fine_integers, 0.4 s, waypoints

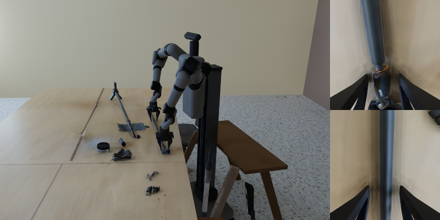R 210 -172 15, 4 21 -98, 99 -16 0, 39. L 285 267 12, 0 -1 -100, -97 25 0, 40. Camera 822 1764 833, -32 -88 -34, -94 34 0
20997,-17180,1528,-22798,-19429,-2494,3893,28495,26707,1195,19128,-24817,57,3983

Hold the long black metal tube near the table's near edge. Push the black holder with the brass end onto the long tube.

20981,-17289,1958,-22936,-19393,-2365,3978,28490,26962,1686,19221,-24829,-21,4432
